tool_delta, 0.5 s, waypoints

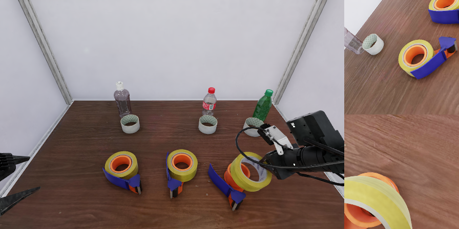R 284 459 327, -26 82 51, 90 2 44, 19. L -307 340 211, 52 49 69, 52 46 -72, 70. Camera 575, 0 63 77, 100 0 0

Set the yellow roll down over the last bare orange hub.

R495500530498505501484 L500500500500500500501
